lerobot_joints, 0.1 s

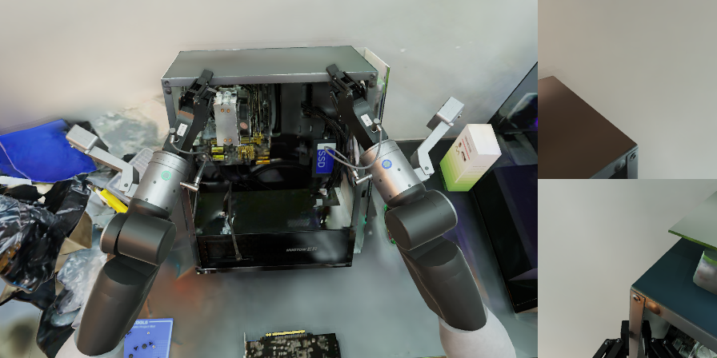R joints 23 23 -17 -118 114 -7 -32, 562 -97 460, 91 38 17, 19 0 -98, 12. L joints -25 24 19 -119 -117 -9 30, 563 100 460, 91 -38 18, -20 0 98, 12. Camera 138 32 878, 50 -3 -86, -6 -100 0
{"right_j1.pos": 23.0, "right_j2.pos": 23.1, "right_j3.pos": -16.7, "right_j4.pos": -118.2, "right_j5.pos": 113.9, "right_j6.pos": -6.8, "right_j7.pos": -31.7, "right_grip.pos": 17, "left_j1.pos": -25.2, "left_j2.pos": 24.4, "left_j3.pos": 19.4, "left_j4.pos": -118.5, "left_j5.pos": -116.5, "left_j6.pos": -9.0, "left_j7.pos": 29.7, "left_grip.pos": 17}

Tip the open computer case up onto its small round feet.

{"right_j1.pos": 20.2, "right_j2.pos": 23.7, "right_j3.pos": -16.5, "right_j4.pos": -120.7, "right_j5.pos": 112.9, "right_j6.pos": -7.1, "right_j7.pos": -29.3, "right_grip.pos": 0, "left_j1.pos": -22.6, "left_j2.pos": 25.1, "left_j3.pos": 19.0, "left_j4.pos": -120.8, "left_j5.pos": -115.8, "left_j6.pos": -9.4, "left_j7.pos": 28.4, "left_grip.pos": 0}
